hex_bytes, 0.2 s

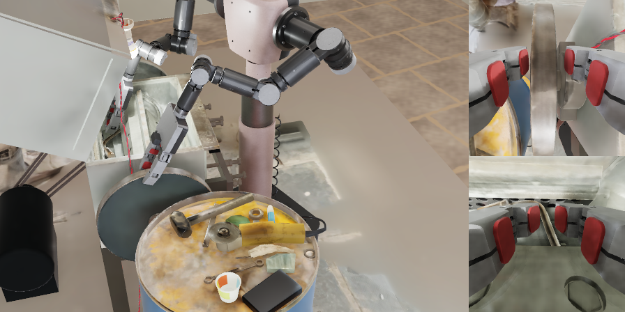R -542 1450 2069, -39 92 -7, -23 -3 97, 24. L -302 1275 1546, -47 88 -11, -24 -1 97, 59. Base. Head -10 60. Camera 1378, 0 61 79, 100 0 0

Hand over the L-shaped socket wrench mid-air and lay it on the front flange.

7FB7F5836800800800C627F97EA8368087FC7FF72E800800800800800
